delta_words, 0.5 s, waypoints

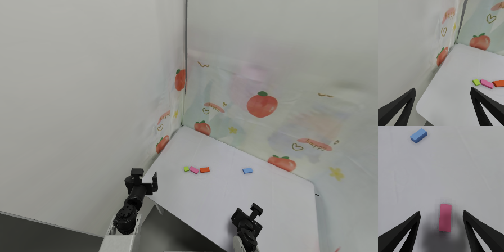R 309 789 144, 43 73 52, 76 1 -65, 71. L -190 623 284, 1 38 92, 100 -1 -1, 89. Base. Camera 874, 2 71 70, 100 -3 0

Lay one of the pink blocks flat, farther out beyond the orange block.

R right 1 down 11 near 9 tipnear 1 cw 3 tipleft 1 open 1 L right 0 B500500500
